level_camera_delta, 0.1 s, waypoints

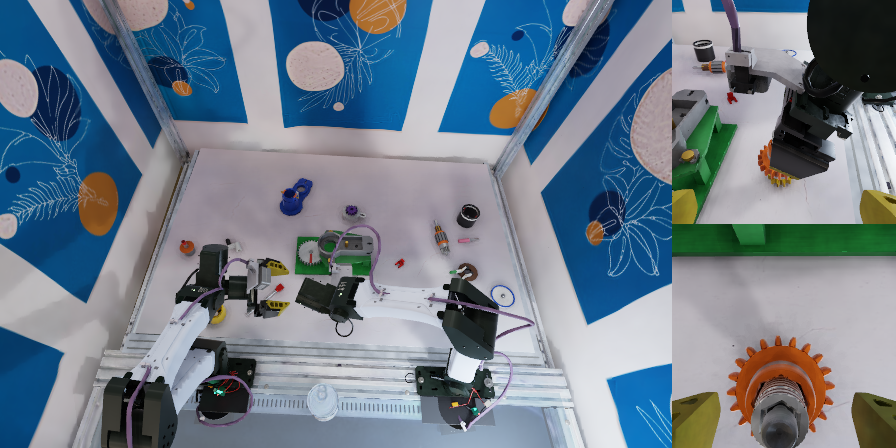R 32 910 350, 2 88 47, 100 -1 -2, 63. L -108 815 340, 97 23 10, 10 1 -99, 77. Camera 991, 2 84 55, 100 -3 0

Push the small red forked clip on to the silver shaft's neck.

R499494503502500501499 L500499500499500501501
